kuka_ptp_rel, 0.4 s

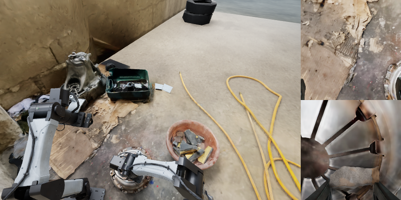R joints 76 117 89 -62 8 95, 115 57 51, 13 -4 -99, -32 -95 -1, 47. L joints 12 76 97 -84 6 12, 270 351 304, 45 -1 -89, -2 -100 -1, 98. Camera -83 -19 882, 68 4 -73, 10 -99 3

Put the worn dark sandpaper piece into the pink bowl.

R: PTP_REL {A1 -6.93, A2 -7.59, A3 1.16, A4 -8.01, A5 0.54, A6 -6.37}
R: GRIP(42.3)
